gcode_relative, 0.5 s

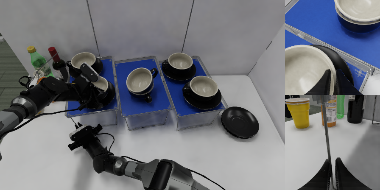R 369 285 38, 74 65 -17, 66 -76 0, 6. L 421 163 200, 52 -48 -71, -75 -66 -10, 7. Camera 1 8 732, 61 0 -79, 0 -100 0

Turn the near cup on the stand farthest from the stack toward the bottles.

T1 G91 G1 X0.0 Y0.0 Z0.0 A0.0 B0.0 C0.0 S0.0
T2 G91 G1 X-8.2 Y16.1 Z1.1 A-0.2 B0.0 C-18.7 S0.0
